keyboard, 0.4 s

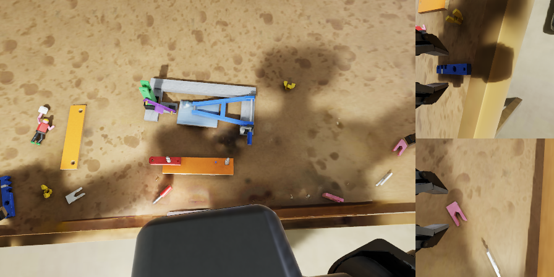R 683 762 242, 19 98 -4, -96 17 -24, 53. L -647 776 7, -17 86 48, -94 1 -34, 49. Camera 848, 0 95 31, 100 0 0

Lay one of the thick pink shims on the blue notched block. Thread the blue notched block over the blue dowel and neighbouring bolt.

R> a2 s3 i4 e8 l1 x1
